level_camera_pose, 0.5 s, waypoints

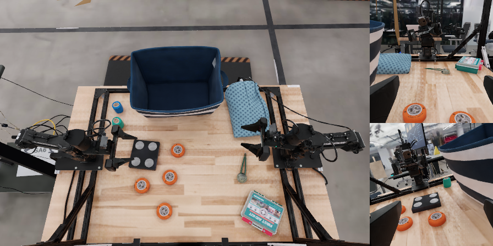R 229 833 327, -99 0 16, 16 23 96, 80. L -212 837 279, 100 -2 -3, -3 -1 -100, 80. Camera 1037, -1 91 42, 100 1 0
R557708332401500516516523596080 L447709320600498497497499400080

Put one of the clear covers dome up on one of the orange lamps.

L449716323597525506508493401054
